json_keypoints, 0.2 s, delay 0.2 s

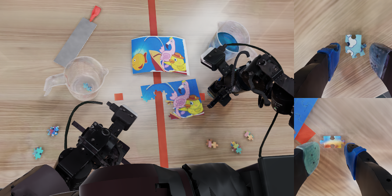R 303 -141 15, 16 15 -98, 69 -73 0, 25. L 160 145 14, 16 -13 -98, -63 -78 0, 30. Camera 2 199 853, 31 -18 -93, -6 -98 17
{"right": {"points": [283.7, -158.5, 132.6, 287.4, -124.4, 15.5, 318.2, -156.9, 15.5]}, "left": {"points": [140.9, 160.5, 131.0, 144.2, 125.4, 13.6, 175.4, 163.9, 13.4]}}

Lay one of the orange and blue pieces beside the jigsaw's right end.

{"right": {"points": [281.0, -158.3, 139.8, 280.1, -119.1, 22.5, 320.6, -163.1, 22.8]}, "left": {"points": [140.5, 160.7, 131.9, 144.2, 125.7, 14.6, 175.3, 163.6, 14.5]}}
